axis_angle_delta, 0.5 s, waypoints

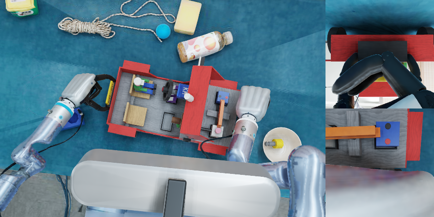R 431 -226 99, 2 20 -98, 100 -8 1, 41, tips -34 96 116, -52 127 136, -53 87 95, -55 85 65, -70 83 53. L 419 196 75, -7 -90 -42, 100 -8 0, 80, tips 28 85 133, 44 150 141, 38 76 82, 48 74 63, 62 70 51. Camera 222 6 1112, 17 2 -99, 12 -99 0

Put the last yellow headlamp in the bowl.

right position: 1.4 -0.2 -1.2; rotation: -0.95 0.31 -0.06 1.3; gripper: 4.8; thumb: 0.0 0.0 0.0; index: 0.0 -0.1 0.0
left position: 0.0 0.0 0.0; rotation: 0.86 -0.47 -0.18 0.1; gripper: 3.5; thumb: 0.0 0.0 0.0; index: 0.0 -0.1 0.0
